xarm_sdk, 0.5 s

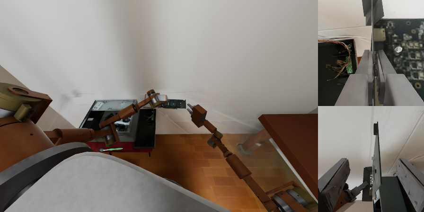R 704 41 276, 64 76 -10, -4 -10 -99, 44. L 680 284 279, 56 9 -82, 24 -97 6, 2. Base. Head 23 49. Camera 114 22 919, 60 28 -74, 38 -92 -4
right.set_servo_cartesian([704.0, 40.9, 276.3, -95.7, -2.2, -39.9])
right.set_gripper_position(446)
left.set_servo_cartesian([680.4, 284.4, 279.4, 175.8, -34.3, 16.1])
left.set_gripper_position(16)
base.move(0.0, 0.0, 0.0)
head.move(22.8, 48.7)

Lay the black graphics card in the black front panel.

left.set_servo_cartesian([657.4, 288.5, 268.6, 176.4, -34.3, 22.3])
left.set_gripper_position(0)
